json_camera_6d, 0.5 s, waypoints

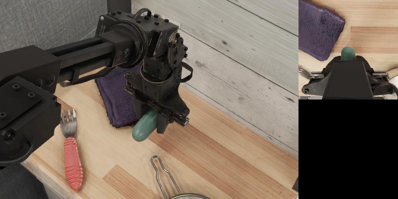R 7 23 658, -1 60 80, 77 51 -37, 24. Camera 596, 0 -60 -80
{"arm": {"position": [0.007, 0.023, 0.658], "rotation": [0.632, -0.618, 0.467, 0.775, 0.512, -0.370], "gripper": 0.024}}

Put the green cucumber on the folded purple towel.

{"arm": {"position": [-0.009, -0.020, 0.684], "rotation": [0.621, -0.634, 0.461, 0.784, 0.502, -0.366], "gripper": 0.009}}
